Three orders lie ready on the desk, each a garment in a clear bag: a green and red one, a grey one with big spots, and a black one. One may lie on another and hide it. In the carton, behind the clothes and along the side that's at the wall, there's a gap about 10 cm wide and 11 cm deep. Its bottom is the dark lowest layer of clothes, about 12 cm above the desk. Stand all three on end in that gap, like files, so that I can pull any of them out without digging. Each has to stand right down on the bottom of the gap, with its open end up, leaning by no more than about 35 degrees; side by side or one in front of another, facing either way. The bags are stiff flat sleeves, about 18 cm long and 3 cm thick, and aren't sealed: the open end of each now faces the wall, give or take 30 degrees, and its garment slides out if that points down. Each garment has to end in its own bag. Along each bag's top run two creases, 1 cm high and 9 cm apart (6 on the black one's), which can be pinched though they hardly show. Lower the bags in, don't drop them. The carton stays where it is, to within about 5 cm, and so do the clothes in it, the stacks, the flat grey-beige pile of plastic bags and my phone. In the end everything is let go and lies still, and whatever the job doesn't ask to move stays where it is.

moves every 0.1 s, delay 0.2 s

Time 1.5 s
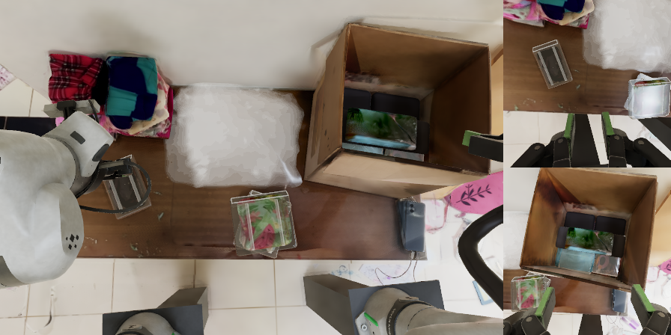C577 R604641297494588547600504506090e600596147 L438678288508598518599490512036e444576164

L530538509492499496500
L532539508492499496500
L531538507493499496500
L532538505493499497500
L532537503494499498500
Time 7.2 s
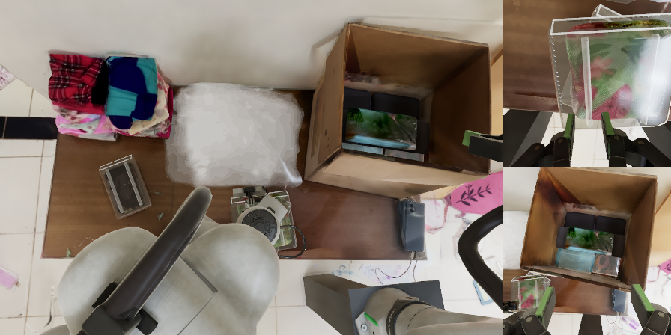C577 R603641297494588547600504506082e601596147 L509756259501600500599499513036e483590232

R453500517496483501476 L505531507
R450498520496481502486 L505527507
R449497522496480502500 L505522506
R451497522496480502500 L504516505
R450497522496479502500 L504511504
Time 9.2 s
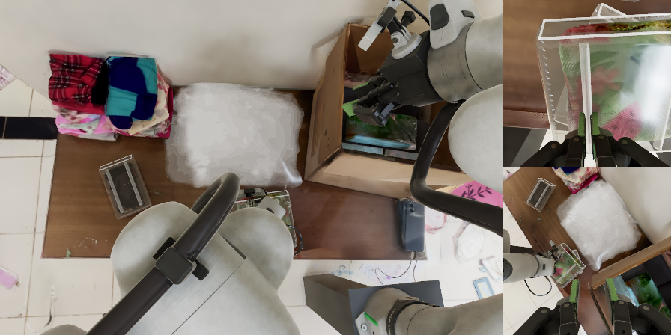C577 R547646313460591510551513585036e614573193 L510768261500600501599500513010e489600238

R469497512499475505500 L498460503499500500490
R474496510499479505500 L496452504
R477496508500480505500 L491445508500503500490
R479495507500480506500 L486443511501505500490
R480495506500481506500 L484445514502507500490
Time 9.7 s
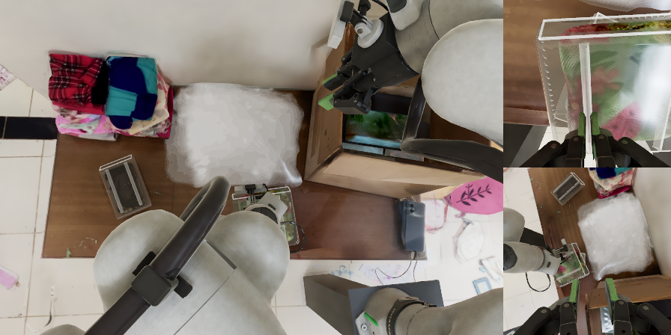C577 R536647316455589496523515596036e608571206 L510761263501600502599499514010e486595235

R481495506500481506500 L480449518503508499490
R482496505500482506500 L479454521504509499490
R482496505500482506500 L477457524504509499490
R485496505500486505500 L481466518503508499490
R486496505500486505500 L482466519503508499490
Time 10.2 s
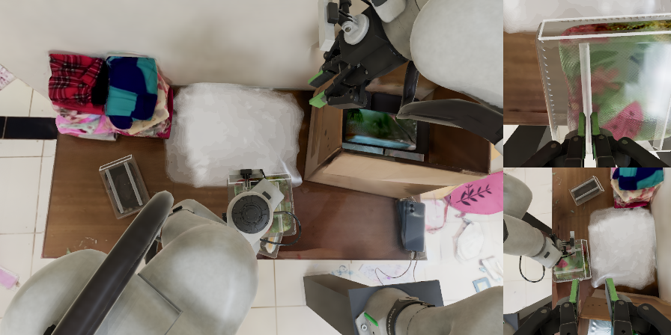C577 R532647317453587486499515599036e603571213 L505746272502600507600497506010e475583227

R486496504500484506500 L482464521503509499490
R486495503500483507500 L479461526504510499490
R488495504500486506500 L481466521503508499490
R488496505500485506500 L482463521503508498490
R486496504500484506500 L482460521504509498490
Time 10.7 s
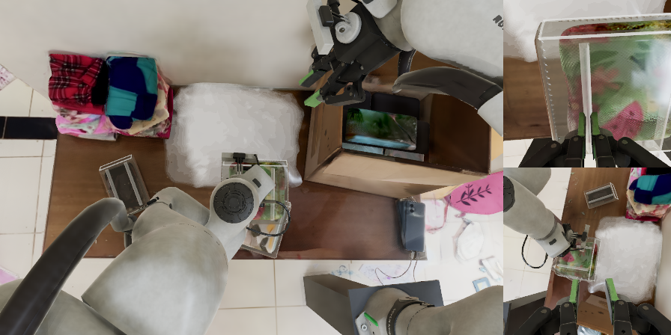C577 R529647317452585478480514597036e599571218 L500736282504599514600496497010e467579222

R485496504500482507500 L482456524505511498490
R485497505501481507500 L484451524506512498490
R485498505501480507500 L485448523507513498490
R485497505501481506500 L487450520507512498490
R485497505500481507500 L490448517507513498490
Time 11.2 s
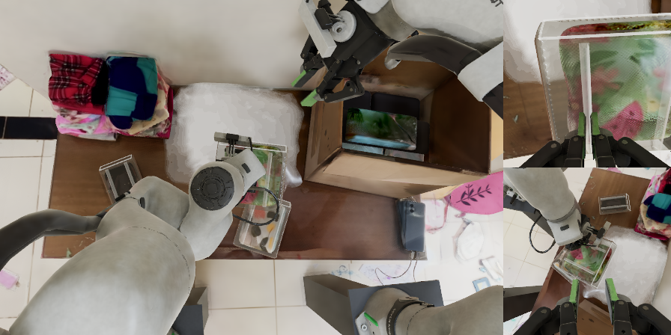C577 R526648316452582469460511591036e593572224 L495724292508598520599495485010e458575217

R485497505500480507500 L493447515507513498490
R487497506501481507500 L495449513507513498490
R488497507501482507500 L498447511508513497490
R488497507501482507500 L500446509509514497490
R489496506500483507500 L502448506508514497490
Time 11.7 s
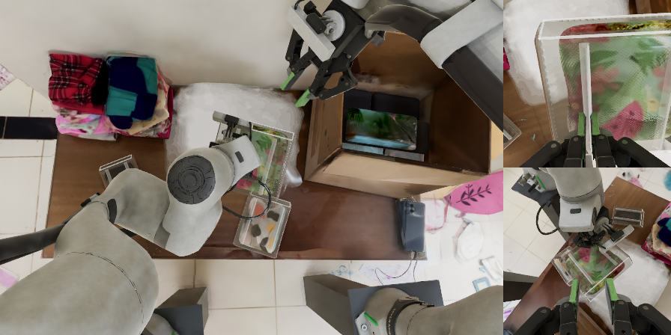C577 R522648316456580459439507579036e586574230 L494709300515595529595494470010e448571208

R491496506500486506500 L507447502508514497490
R492496506500489505500 L511445500508515497490
R492496505500492504500 L514444498509515497490
R493495504499494504500 L515447496509515497490
R494494503499496504500 L513452495508513498490
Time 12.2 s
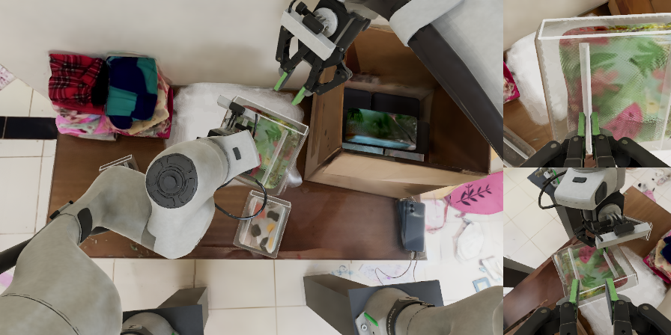C577 R520649317460579453426503567036e581577236 L497693304523590537589496455010e439570199

R495494503499498503500 L511459494506512498490
R495495503499499503500 L508465494505510499490
R495495502499499503500 L506470495504509499490
R496496502499499503500 L504474496503507499490
R498498502 L502477496503506499490
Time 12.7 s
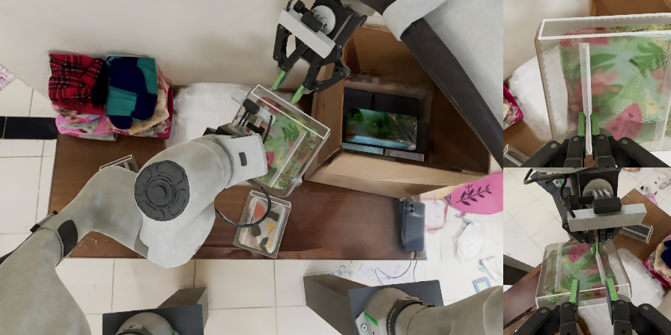C577 R519648317461578452424502565036e580578237 L503679304531585542582498443010e432571191

L502478496502506500490
L502479496502505500490
L502479497502505500490
L502479497503505500490
L501480498502505500490
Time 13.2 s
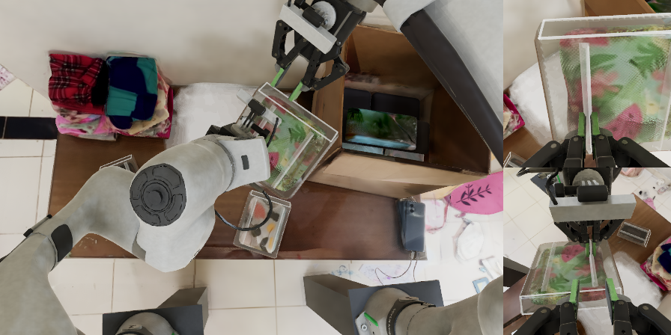C577 R519648318459577451423500564036e579578238 L505675303534584543580499439010e429572189

L500483498502504500490
L498485498501503500490
L498486498
L497487498
L497487498
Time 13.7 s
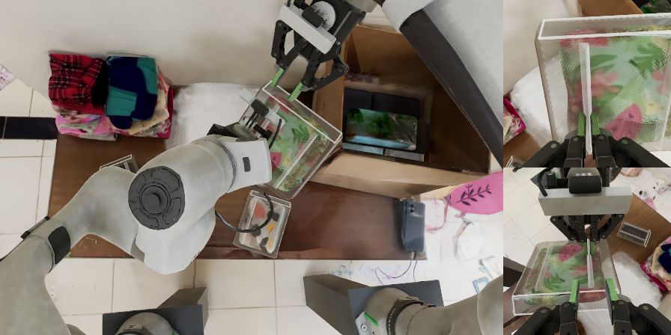C577 R519648318459577451423500564036e579579239 L506673303535583544578500438010e428572188

L498488499
L498491500
L498495502
L498499502
L499502503
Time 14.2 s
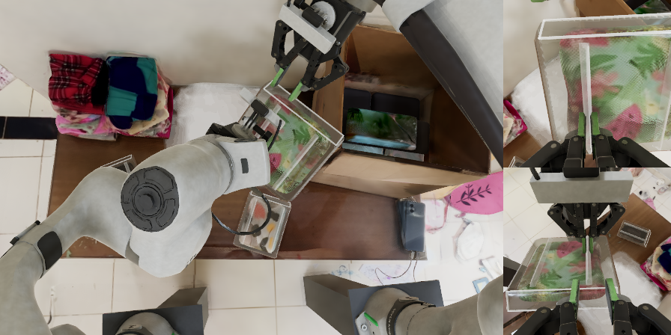C577 R519648318459577451423500564036e579579239 L506670302536583543577500436010e426573186

L500502503
L500502503
L500502503
L500502503
L500502503
L501502502
L501502502
L501502501
L501501501
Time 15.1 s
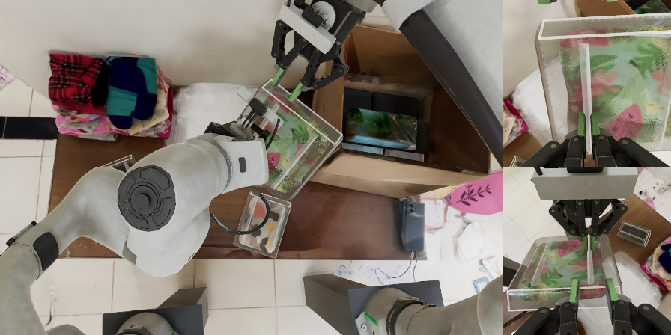C577 R519648318459577451423500564036e579579239 L505670302536583543577500436010e425573186

hold
hold
hold
hold
hold
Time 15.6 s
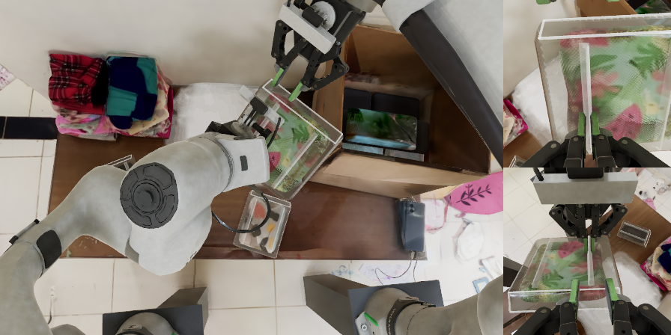C577 R519648318459577451423500564036e579578239 L505670302535583543577500436010e426573186

R498505496
R496510494
R492520489500499502500
R489527486500499503500
R487527486501499503500
R489526488501499503500
R491521491502500503500
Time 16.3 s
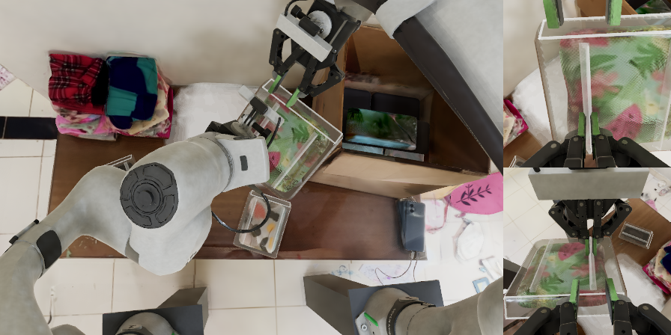C577 R518652316459576449423501563036e579578238 L505670302535583543577500436010e426573186

R492518493502500503500
R494514495502500502500
R494512495
R494512497
R495510498
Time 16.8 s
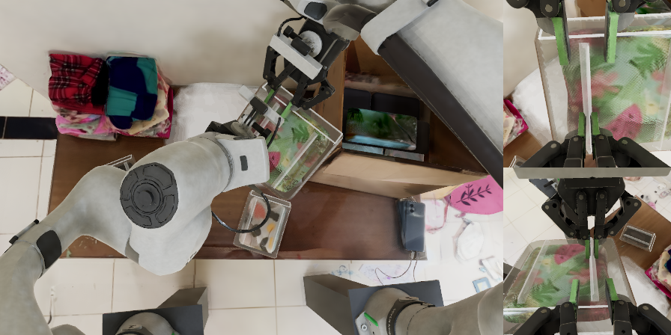C577 R516659313458575448423500563036e579578238 L505670302535583543577500436010e426573186

R496510499
R497509500
R497508499503500501464
R496507499503500501464
R496505499503500501465
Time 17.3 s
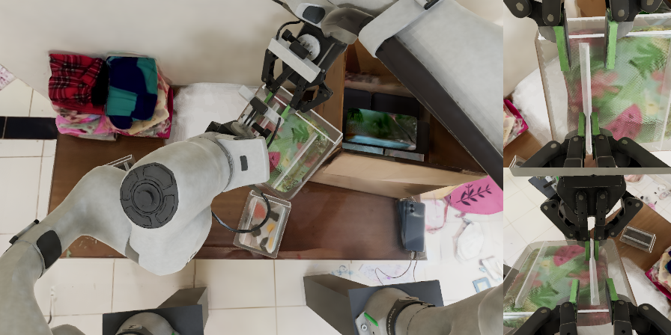C577 R515660312457574448423500563035e579578237 L505670302535583543577500436010e426573186

R496503498502500500480
R497501497502499500490
R497500497501499500490
R497500497501499500490
R497500496
R497500496
R497500496
R497500496
R497500496
R498500496
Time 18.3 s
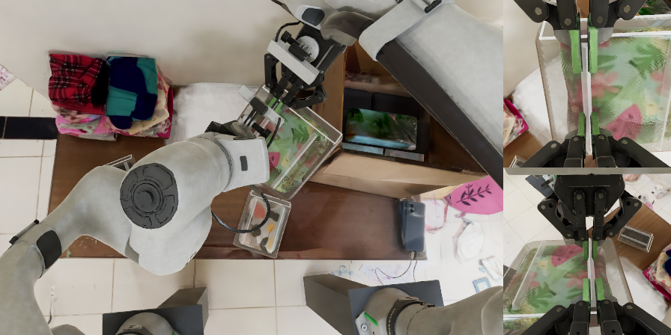C577 R514660313457575450423498564010e579578237 L505670302535583543577500436010e426573186

R498500496
R499500496 L502499499
R499500496 L502499499
R499500496 L502499499500501499526
R499500496 L502499499500501499526
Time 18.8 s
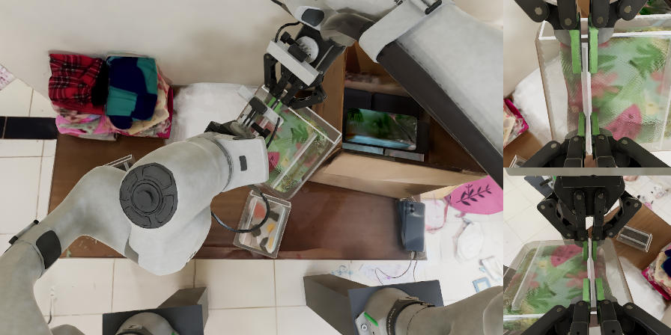C577 R514660313456575450423498564010e579578236 L505670302535583543577500436010e426573186

R499500496 L500496497500501500526
L497496492499501500515
R512495502502500499490 L492494483
R521492504504499498490 L488493474496501502500
R535487505507498496490 L490500466492500504500
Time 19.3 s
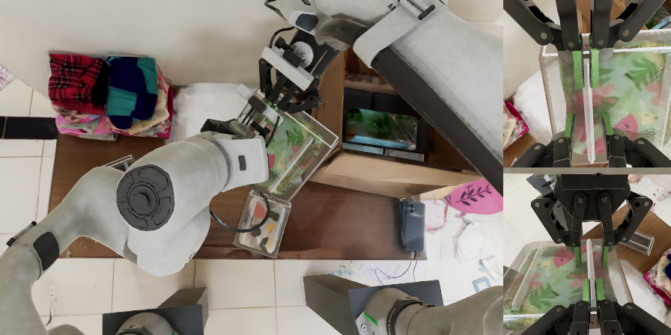C577 R512661310457575449422498562010e580577236 L505668303537582545577500436036e425573185

R545483505508497496490 L493505462490500505500
R550480504509496496490 L497510462488499505500
R539485503507497497490 L498511471491499504500
R540485502507497497490 L502517472489498504500
R542486502507496496490 L506523470486497505500
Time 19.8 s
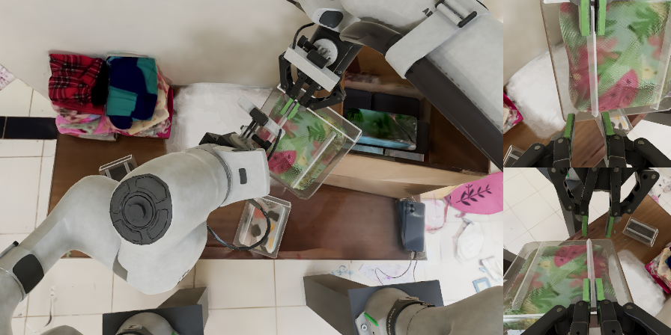C577 R523655311462580454420496559010e585575231 L505666294535586538576497435036e421575178

R548485504508495495490 L510528466484497506500
R541487504507496496490 L511524471486498506500
R543484503507496496490 L513528473487498506500
R546483502508496496490 L513533475486497506500
R550481502508496495490 L514538475485496507500
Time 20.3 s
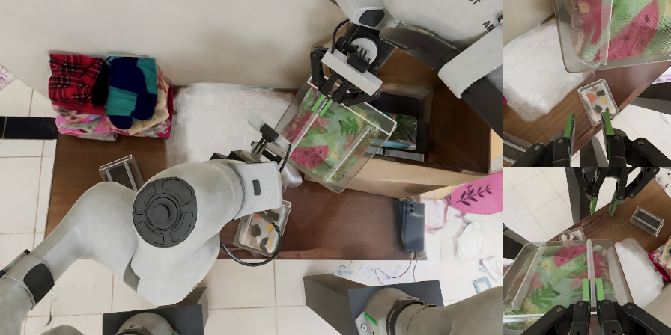C577 R536650311468586460416494554010e592572225 L508672284531591527578492438036e421575177

R543484501507497496490 L512534480487497507500
R544484502507496496490 L513538482488496507500
R547484503508495495490 L513541483489495507500
R552483505509494494490 L515546482489495508500
R540487505506496496490 L512536488492496507500
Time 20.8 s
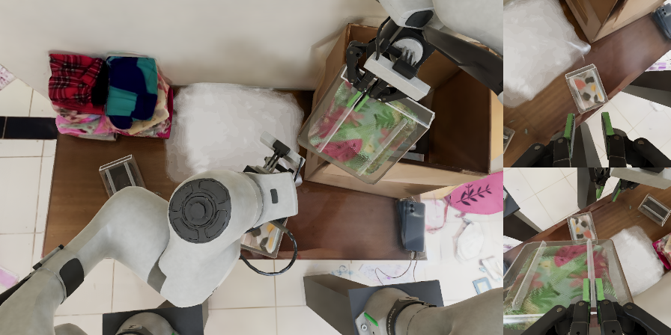C577 R550644311474591468413492549010e599571218 L512682276527595517580488441036e426573182

R537490508507497496490 L512539491494496506500
R537493512508496495490 L512543493494495506500
R541495516509495493490 L513550492494494506500
R534495516508496495490 L511544493495495505500
R532498520509496495490 L511547493496495506500
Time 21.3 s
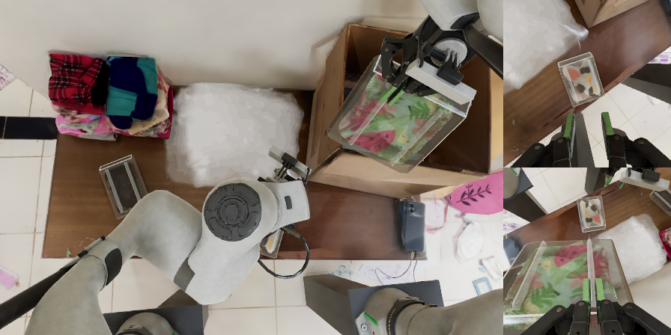C577 R563640313480595476410492542010e604571213 L515694271521597511583488446036e435571190

R532501525510495494490 L511549493496494506500
R534503529512495493490 L513553491495493506500
R530502525510496494490 L511546493496495505500
R528505528510495494490 L512548493496495505500
R527508533511494493490 L512550493496494506500
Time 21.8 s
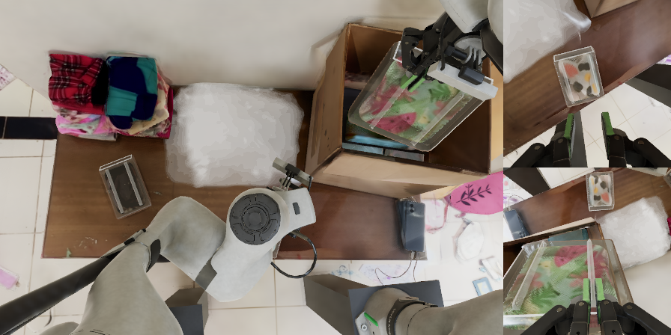C577 R572640320487598486407493535010e605571212 L519709268516598509587490452036e447570199

R528511539512494492490 L513554491495494506500
R525510533510495493490 L511548492496495506500
R524514535509496493490 L511550492496495506500
R524518539509495493490 L511552491496494506500
R525523544510495492490 L511556490496494506500
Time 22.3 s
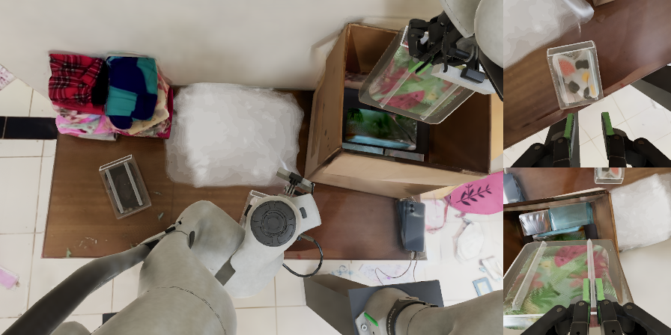C577 R578644329493600500404493527010e605571212 L522723265511599507590492457036e461573209

R523521540508496492490 L509549491496495505500
R522526538507497492490 L509551491496495505500
R521529537506497492490 L509553490496495506500
R522533538506497492490 L510556489496494506500
R522528532504498493490 L509549490497495505500
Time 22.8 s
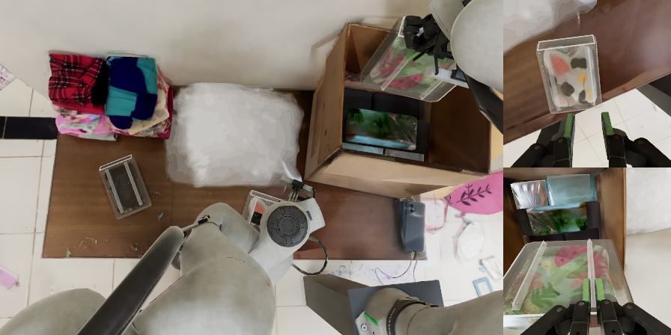C577 R581651339496599511402494520010e604571214 L526737263507600504593495463036e475580218

R521530529503499493490 L507549491497496505500
R519529526502500494490 L504545492497496504500
R518528524502500494490 L502542493498497504500
R517526522501500495490 L501538493498497504500
R517522520501500496490 L500534493498497503500
